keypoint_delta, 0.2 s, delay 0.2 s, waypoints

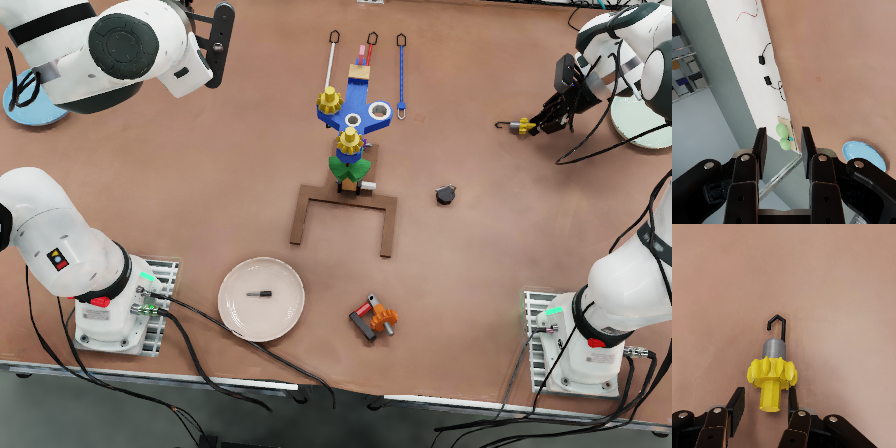R 546 1117 762, -51 86 -6, 31 25 92, 41. L -250 651 654, -7 65 76, -29 72 -64, 32. Camera 1153, 1 92 39, 100 -1 0

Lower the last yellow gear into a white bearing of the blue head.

R502499503499500506495497498 L501500500500497504497503498
